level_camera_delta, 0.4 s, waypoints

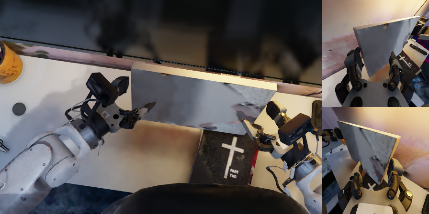R 228 786 152, -57 19 80, 82 13 56, 75. L -49 775 198, 72 25 64, 69 -17 -71, 75. Camera 1031, 0 98 21, 100 0 0

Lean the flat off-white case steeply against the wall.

R429480511506496505495 L455489508505503497495
